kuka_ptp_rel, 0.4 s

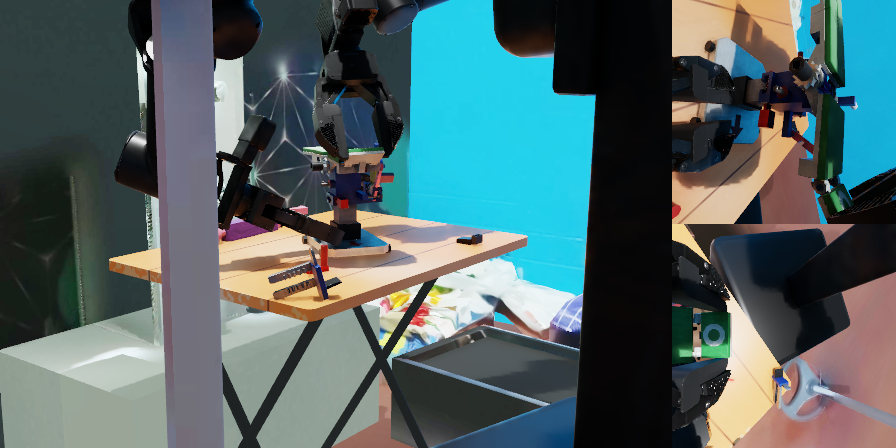R joints -82 -18 104 -91 -21 -3 71, 266 68 167, -53 19 -83, 37 93 -3, 54. L joints -46 35 -95 -49 45 -41 -53, 357 66 32, -11 -91 -41, -99 13 -2, 20. Camera -696 858 311, 78 -60 -20, -61 -79 0

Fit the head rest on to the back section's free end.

R: PTP_REL {A1 -6.38, A2 2.44, A3 4.03, A4 -15.81, A5 7.46, A6 20.82, A7 -5.72}
R: GRIP(12.7)
L: GRIP(20.1)
